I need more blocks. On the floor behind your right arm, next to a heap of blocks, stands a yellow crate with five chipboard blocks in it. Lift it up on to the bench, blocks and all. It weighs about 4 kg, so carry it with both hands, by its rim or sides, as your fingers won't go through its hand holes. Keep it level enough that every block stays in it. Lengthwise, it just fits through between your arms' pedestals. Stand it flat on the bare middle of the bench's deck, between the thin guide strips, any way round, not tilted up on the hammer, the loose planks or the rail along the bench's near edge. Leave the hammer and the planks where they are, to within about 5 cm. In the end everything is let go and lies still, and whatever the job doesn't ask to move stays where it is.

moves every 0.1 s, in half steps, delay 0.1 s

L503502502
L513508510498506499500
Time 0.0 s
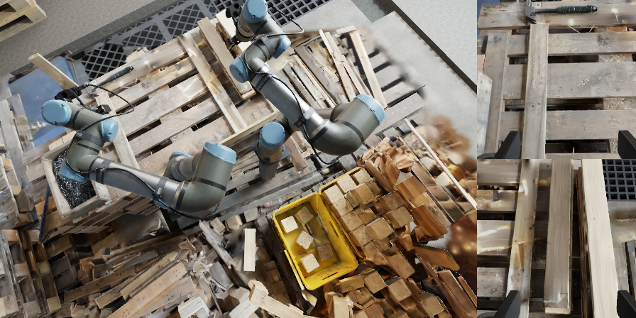C574 R488731443479589541587498549088 L339730361478588541588501547088

L529516522498514499500
L546526532496522500500
L562536541494528499500
L579544547493534500500
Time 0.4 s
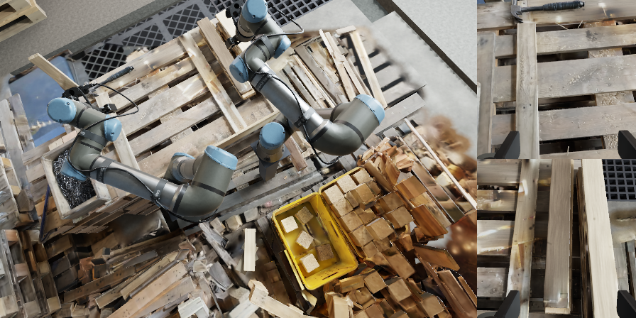C574 R488731443479589541587498549088 L345734365482589541592501539088

L596552550491540499500
L613558548491544499500
L627564545488550500500
L643570538488554500500
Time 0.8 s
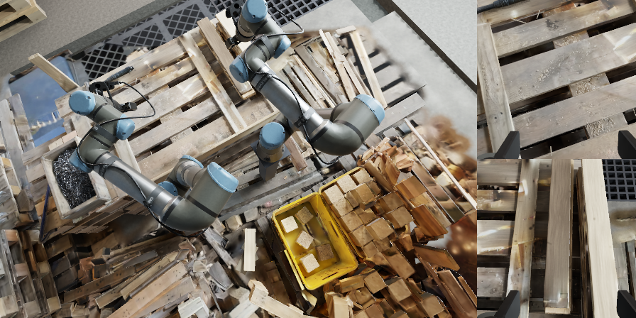C574 R488731443479589541587498549088 L363743373493592539599502514088

L655574529487558502500
L666578514486562504500
L673580497487564506500
L677582479487566506500
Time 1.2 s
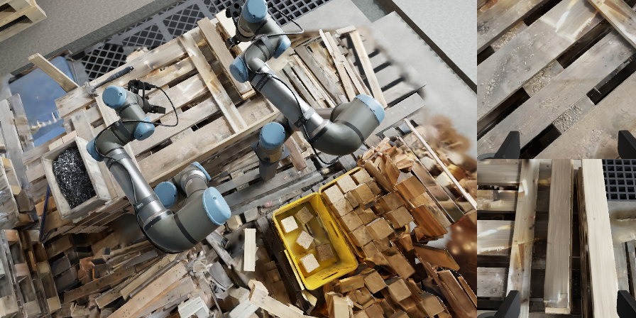C574 R488731443479589541587498549088 L392757378505595532597503477088

L676584462487568506500
L672584444487570506500
L666584426488570509500
L656582408489568510500
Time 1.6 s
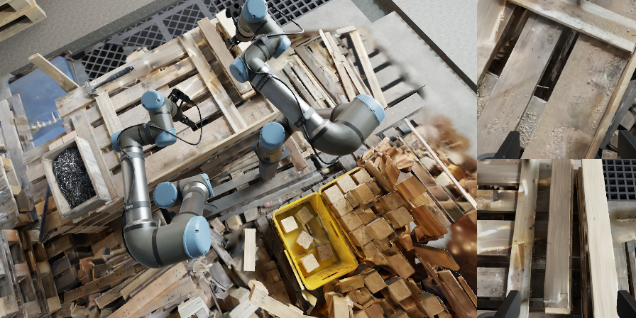C574 R488731443479589541587498549088 L424772370512597520578503438088

L642580393491568511500
L625576383491566511500
L607572377493566512500
L590570374493562512500
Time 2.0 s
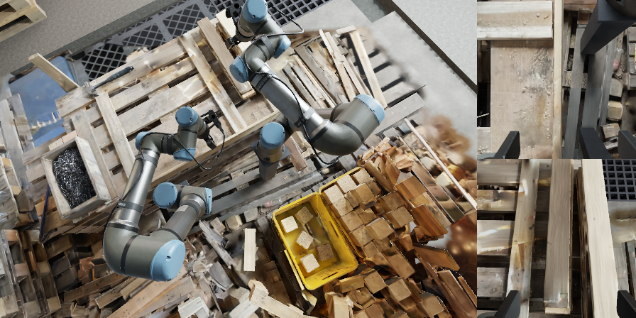C574 R488731443479589541587498549088 L449787350511599509545503411088

L574566374496560511500
L556560377497556510500
L540554384497552510500
L528546393497546510500
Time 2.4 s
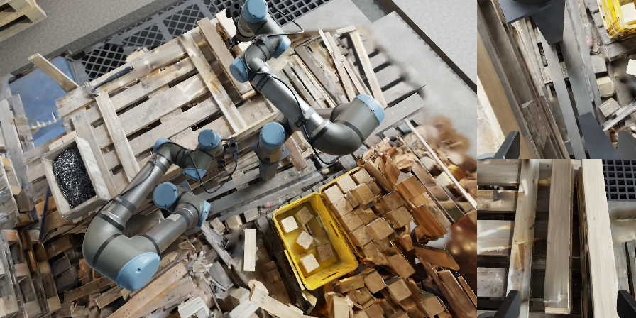C574 R488731443479589541587498549088 L463800325506600501505501400088

L520540407499540509500
L512534421500534507500
L507528437500528504500
L501520454500520504500
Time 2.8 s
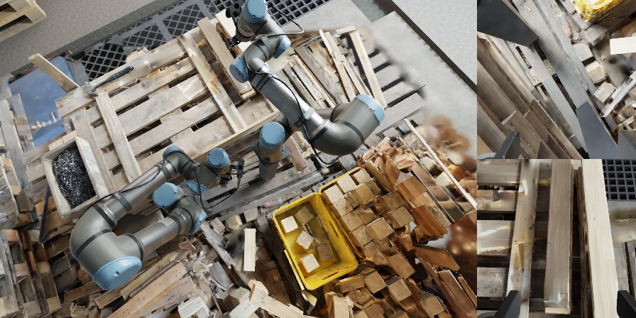C574 R488731443479589541587498549088 L465806311501600500484500401088

L500512472499512502500
L500506488
hold
hold
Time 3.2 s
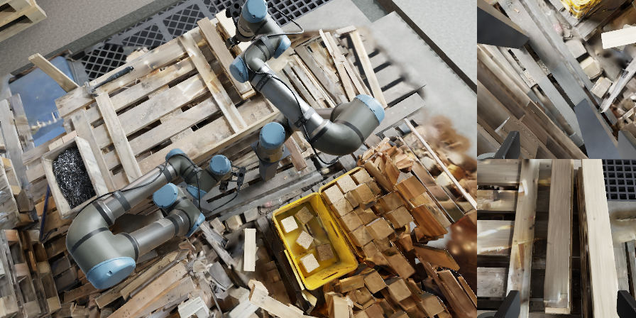C574 R488731443479589541587498549088 L465808306500600500477500403088

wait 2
L506498501
L517496503500504500500
L537492508501506498500
L558490508500510496500
L581492508500512496500
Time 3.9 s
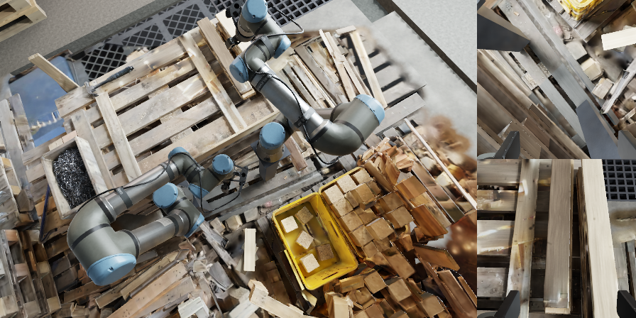C574 R488731443479589541587498549088 L471807307501600500474500404088

L601496506499516495500
L620502501499518495500
L639510493499520495500
L656524480499522495500
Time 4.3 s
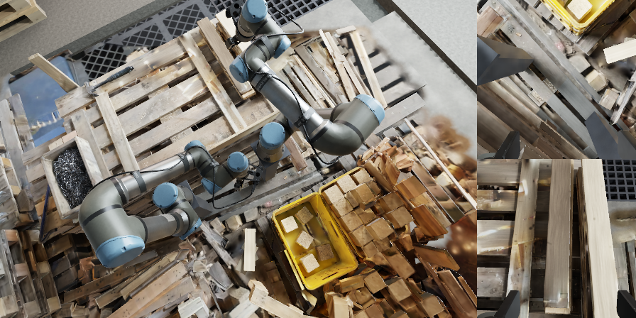C574 R488731443479589541587498549088 L491807307504600499463500407088

L669540465498526492500
L677558444498526492500
L682578424497528494500
L680598399495528492500
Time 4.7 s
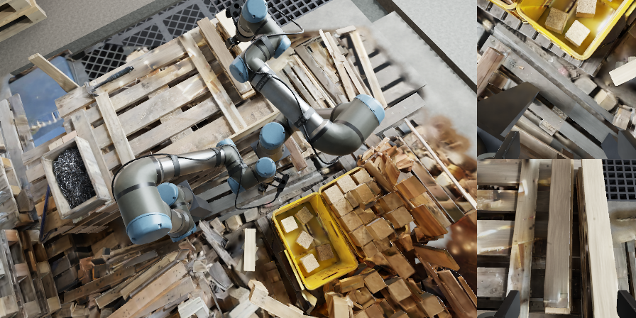C574 R488731443479589541587498549088 L523817298508600496449501414088

L673620376495530492500
L660638355495528492500
L643656336494528494500
L617668321494528494500
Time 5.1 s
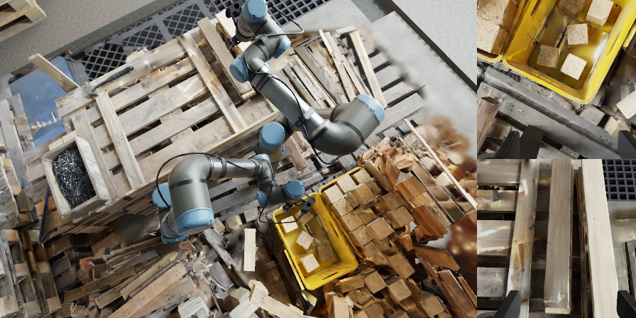C574 R488731443479589541587498549088 L553841273512599491434501425088

L591678310494530494500
L564684305494528494500
L537688306493526496500
L510684313493524496500
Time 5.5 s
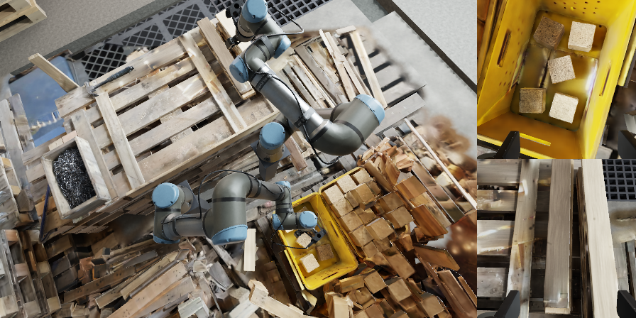C574 R488731443479589541587498549088 L566874238513598485421501438088

L489676326494524499500
L471662344494522499500
L462646364494518499500
L458626387495514497500
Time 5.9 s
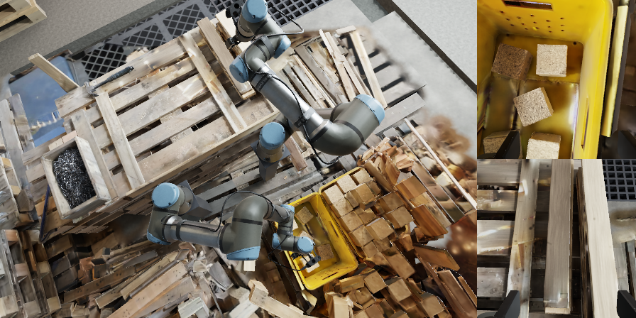C574 R488731443479589541587498549088 L562904209512597479413500450088

L460604409497512498500
L467576434498510499500
L478546462498506499500
L490520485
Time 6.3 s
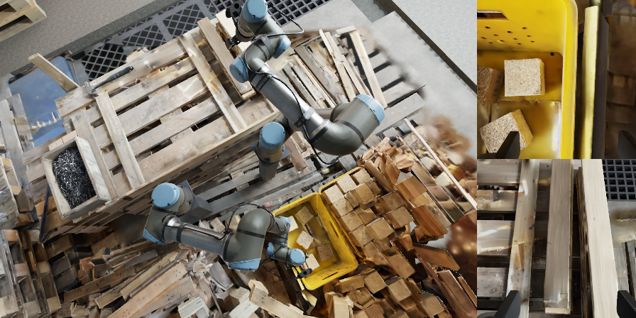C574 R488731443479589541587498549088 L556920195511597477410500456088

L499504497
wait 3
R497500498
R486500492498496499500
R470502480497492501500
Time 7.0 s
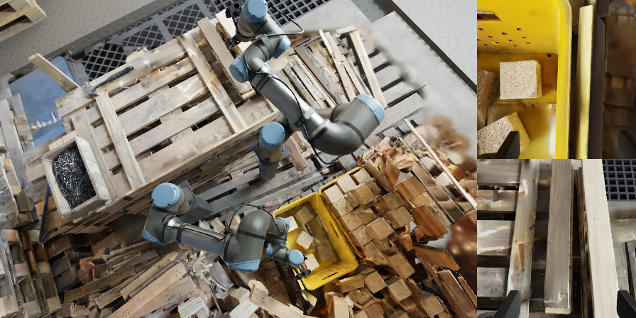C574 R487731442479589541587498550088 L556920195511597477410500456088

R454502468495488501500
R439504455494486503500
R430506442493482500500
R422506428491480499500
